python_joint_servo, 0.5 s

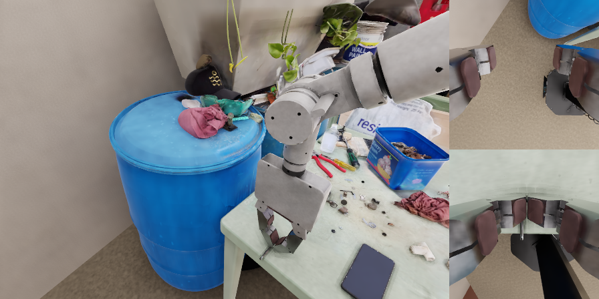R joints 38 95 134 86 142 -55 -79, 410 -145 7, 1 -1 -100, -71 -71 -1, 13. L joints -80 22 18 -103 55 -124 136, 267 511 272, 30 -2 -96, 0 -100 2, 102. Torso joints 24. Base. Camera 56 -1 578, 83 0 -56, 0 -100 0
right.servo_j([0.667, 1.662, 2.333, 1.505, 2.470, -0.964, -1.386])
right.gripper.move(0.013)
left.servo_j([-1.404, 0.380, 0.310, -1.791, 0.951, -2.156, 2.367])
left.gripper.move(0.102)
torso.move(0.024)
base.move(0.000, 0.000, 0.000)

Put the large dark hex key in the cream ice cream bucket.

right.servo_j([0.671, 1.669, 2.337, 1.508, 2.472, -0.964, -1.378])
right.gripper.move(0.012)
